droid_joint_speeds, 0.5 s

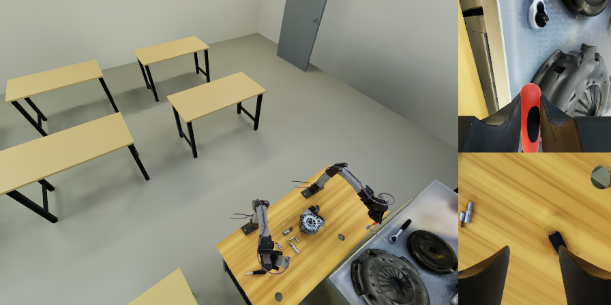R joints -29 89 82 -68 -35 -59, 305 -396 182, 46 40 -79, 59 -81 -7, 54. L joints 4 99 89 -37 -25 -86, 472 383 221, 59 47 -66, 75 -1 67, 17. Camera 456 -805 1641, -56 33 -76, 50 86 0

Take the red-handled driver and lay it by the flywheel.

[-0.18, 0.28, 0.23, -0.31, 0.20, -0.74, 0.38, 0.15, 0.45, 0.59, -0.44, -0.10, 0.09, 1.00]
